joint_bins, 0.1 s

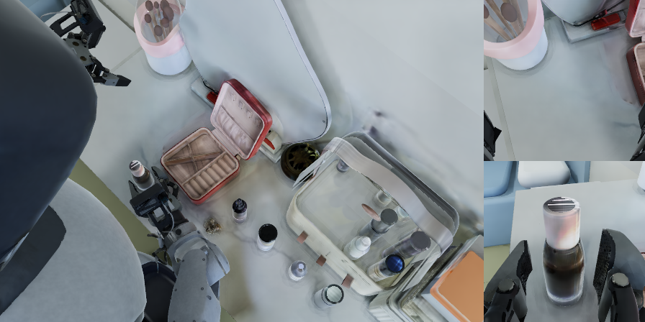R joints -91 -82 51 -80 -107 -37 -26, 229 162 84, 19 98 1, 98 -19 0, 53. L joints 109 -80 -123 -134 50 -30 -61, 353 341 225, 78 -23 -58, -27 -96 1, 121. Camera 149 -224 1021, 26 25 -93, 70 -71 0

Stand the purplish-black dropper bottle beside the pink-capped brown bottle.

117 138 135 114 132 129 128 115 128 128 128 128 128 128 128 255
